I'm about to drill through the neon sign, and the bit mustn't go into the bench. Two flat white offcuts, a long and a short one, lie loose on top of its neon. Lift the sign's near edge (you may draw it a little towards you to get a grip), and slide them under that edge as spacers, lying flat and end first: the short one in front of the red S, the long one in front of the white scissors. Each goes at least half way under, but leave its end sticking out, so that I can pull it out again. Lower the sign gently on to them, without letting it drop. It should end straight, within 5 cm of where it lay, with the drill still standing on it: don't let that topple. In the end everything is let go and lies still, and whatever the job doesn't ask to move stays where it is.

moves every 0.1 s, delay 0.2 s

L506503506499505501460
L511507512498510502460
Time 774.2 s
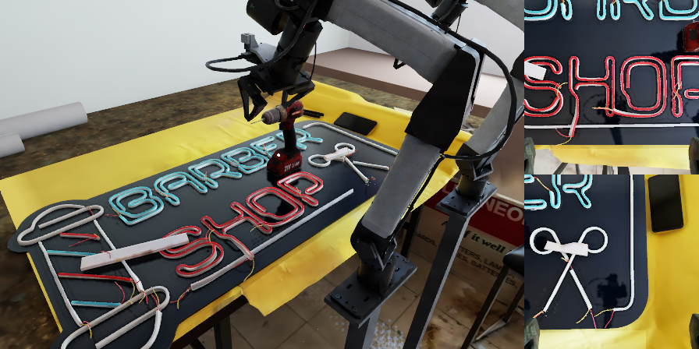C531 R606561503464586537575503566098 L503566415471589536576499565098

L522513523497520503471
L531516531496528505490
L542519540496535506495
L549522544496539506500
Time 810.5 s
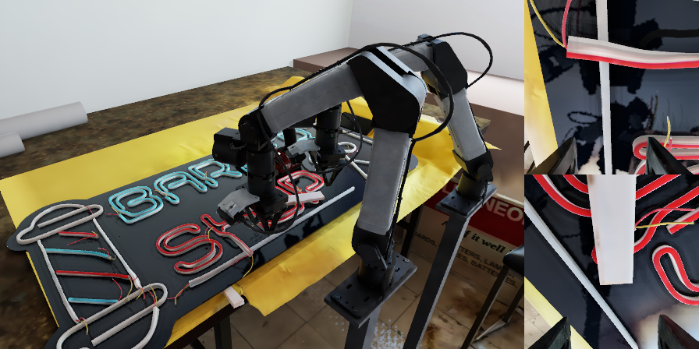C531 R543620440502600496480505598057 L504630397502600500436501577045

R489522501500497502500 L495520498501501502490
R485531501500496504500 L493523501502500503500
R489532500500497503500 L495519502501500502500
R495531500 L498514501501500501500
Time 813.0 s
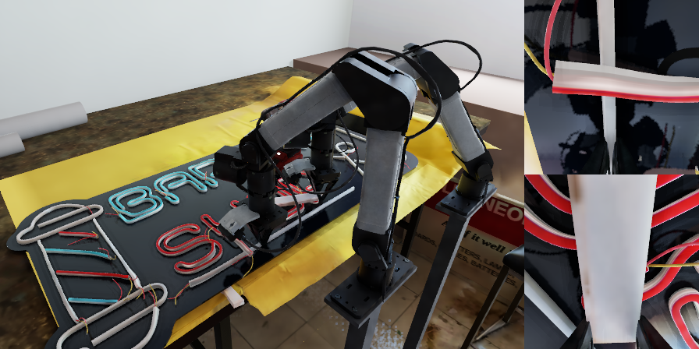C531 R542634440502600495477505597030 L504639395501600500436501576006

L499496501
L498493501
R502491501500501499490 L498493501
R503482501500502498490 L498493501
R510472496500509500490 L499493501
R514463491500515503490 L498493501
R529469484500522505490 L498493501
R539473477500527506490 L499494501
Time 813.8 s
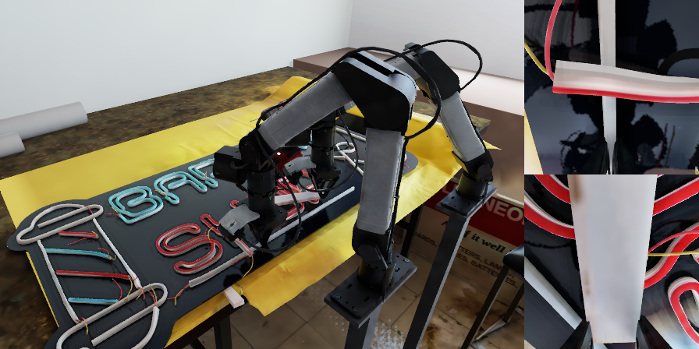C531 R543632440504600496480505598030 L504639395502600500435501576006

R548482473500529506490 L498494501
R546489473500530506490 L499494501
R545492475501531506490 L499494501
R544492475501531506490 L499494501
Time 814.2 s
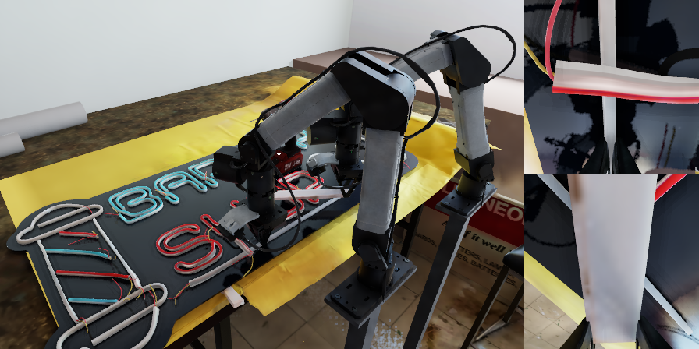C531 R559627434505600496501504600030 L504639395502600500435502576006

R544492475501532507490 L498494501
R546492475500532506490 L498494501
R547493476500533506490 L498494501
R547494476500534505490 L499495501
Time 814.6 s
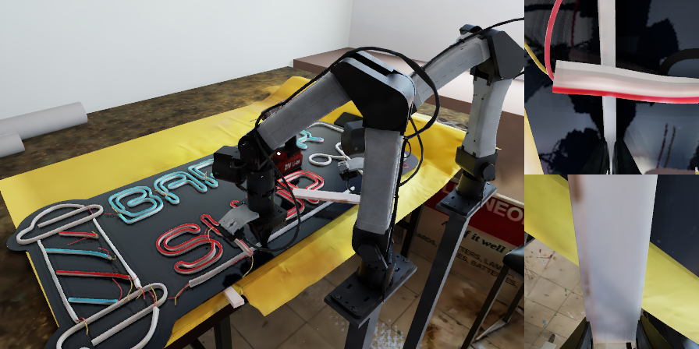C531 R578628425504600497526502597030 L504639395502600500435502576006

R549496477501535504490 L499495501
R549497477501535504490 L499495501
R549498477501536504490 L498495501
R548498477500536504490 L498495501
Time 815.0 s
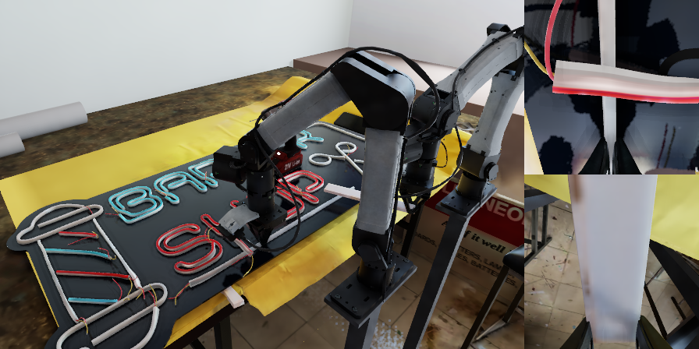C531 R596627417502600498549501587030 L504639395502600500435502576006

R545499474498534505490 L498495501
R543501472497531505490 L498495501
R529514477496522505490 L498495501
R516526483495515505490 L499495501
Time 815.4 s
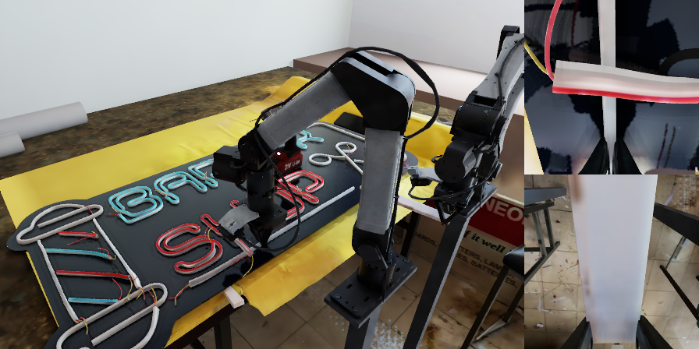C531 R613628408500600498568501573030 L504639395502600500435502576006

R505529496498510503490 L499495501
R502526502501505502490 L498495501
R498514499501503502490 L498493501
R497505498499502503490 L498491501
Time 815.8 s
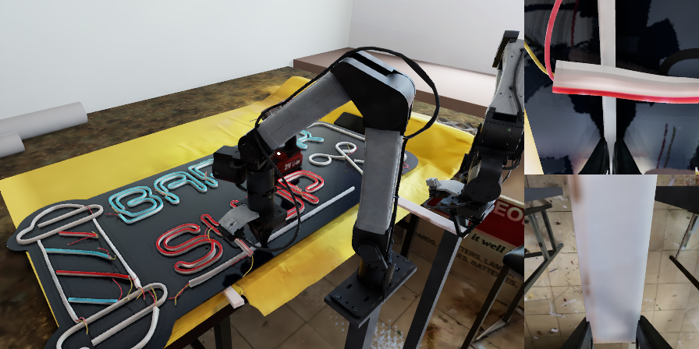C531 R621636405500600499576501565030 L504639395502600500435502576006

R495500497499501503490 L498486501500500500494
R496499498499501503490 L498482501499500499494
R497499500 L498484501
R497499500 L498489500
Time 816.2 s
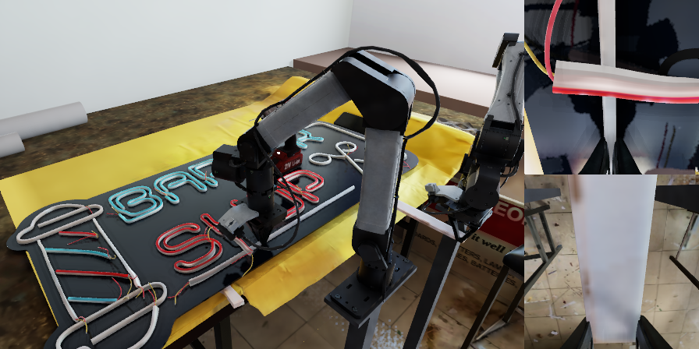C531 R621639405500600499576501565030 L504638395503600499435503576006

R498499501 L498493500
R498499501 L498494500
R498499501 L498494500
R497499501 L498494500
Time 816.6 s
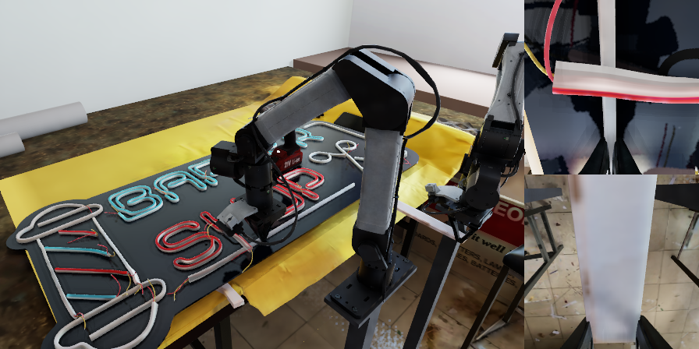C531 R621639405500600498577501564030 L504636395505600499435504576006

R498499501 L498494500
L498494500
L498494500
L498494500
